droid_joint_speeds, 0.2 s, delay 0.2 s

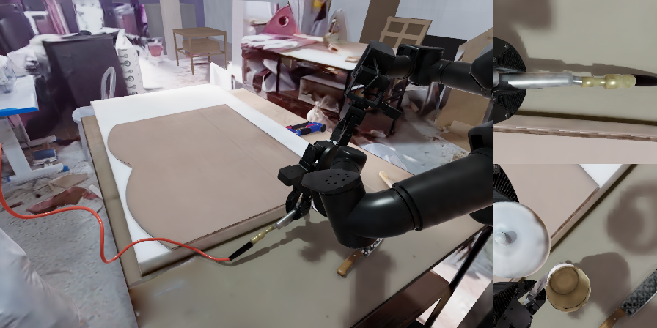R joints -90 -37 81 -107 20 -46 73, 407 -8 254, 21 27 -94, -46 87 15, 90. L joints -67 42 -91 -118 143 -64 87, 435 173 85, 18 14 -97, 95 -27 14, 21. Camera 129 820 716, 52 -67 -53, -79 -61 0

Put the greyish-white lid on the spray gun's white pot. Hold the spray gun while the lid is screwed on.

[0.01, 0.11, -0.08, -0.11, 0.35, -0.47, -0.27, 0.54, -0.20, -0.01, -0.19, -0.04, 0.27, -0.08, -0.18, 1.00]
